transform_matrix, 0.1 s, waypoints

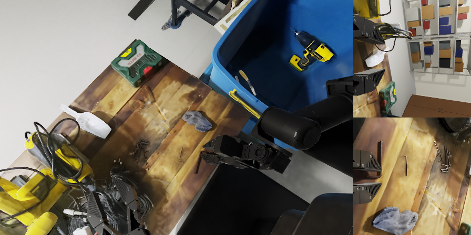R 259 -122 22, 50 18 -84, 34 -94 0, 24. L 412 133 245, 91 -34 -26, -35 -94 1, 52. Camera 282 27 764, 18 -25 -95, -82 -58 0
right matrix: 0.793 0.341 0.504 0.259 0.289 -0.940 0.180 -0.122 0.535 0.003 -0.845 0.022; gripper: 0.024
left matrix: 0.246 -0.347 0.905 0.412 -0.085 -0.938 -0.336 0.133 0.966 0.005 -0.260 0.245; gripper: 0.052

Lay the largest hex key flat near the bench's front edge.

right matrix: 0.793 0.355 0.495 0.258 0.301 -0.935 0.188 -0.123 0.529 0.000 -0.848 0.020; gripper: 0.026
left matrix: 0.246 -0.347 0.905 0.412 -0.085 -0.938 -0.337 0.133 0.965 0.006 -0.261 0.245
